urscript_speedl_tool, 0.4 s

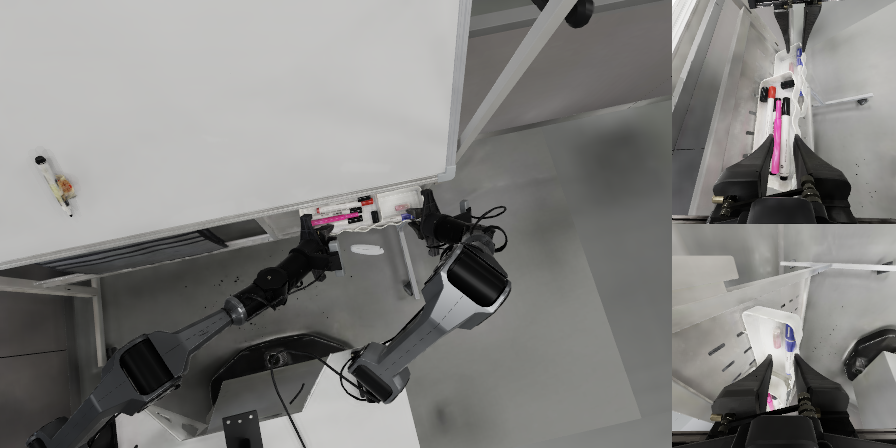R 176 1001 240, -43 80 41, 18 52 -83, 26. L -28 956 189, 48 64 60, 18 60 -78, 23. Camera 831, -1 98 22, 100 1 0

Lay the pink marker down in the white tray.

speedl(in_tool([-0.012, 0.010, -0.051, 0.00, 0.00, 0.00]), a=5) # right
rq_move(188) # right
speedl(in_tool([0.011, 0.017, -0.042, 0.00, -0.01, 0.00]), a=5) # left
rq_move(194) # left
